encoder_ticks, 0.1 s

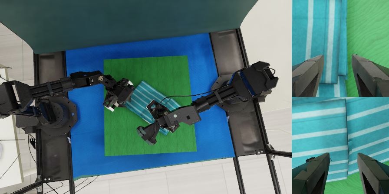R joints 17 12 -4 -12 82 -20, -79 -57 180, 20 5 -98, 77 61 19, 27. L joints 16 -4 29 -42 55 79, -5 85 158, -45 -40 -80, -74 67 7, 27. Camera -160 19 1050, 19 -3 -98, -13 -99 0
2240,2189,2007,1914,2981,1826,27,2230,1997,2379,1570,2671,2944,27

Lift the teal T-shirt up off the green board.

2248,2221,1949,1906,3037,1811,26,2250,2022,2357,1525,2713,2997,26
